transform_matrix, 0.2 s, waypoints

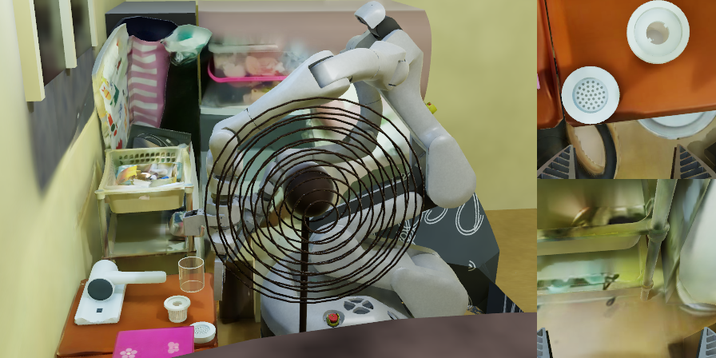R 437 -218 -297, 51 2 -86, 0 -100 -2, 119. L 486 413 -81, 5 -1 -100, -11 -99 0, 78. Base. Camera 504 1865 742, -9 -93 -34, -100 10 0
right matrix: 0.862 -0.003 0.508 0.437 -0.013 -1.000 0.015 -0.218 0.508 -0.019 -0.861 -0.297; gripper: 0.119
left matrix: 0.992 -0.115 0.052 0.486 -0.115 -0.993 -0.005 0.413 0.052 -0.001 -0.999 -0.081; gripper: 0.078
base: 0.000 0.000 0.000

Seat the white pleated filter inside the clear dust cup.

left gripper: 0.079
base: 0.010 -0.003 -0.006
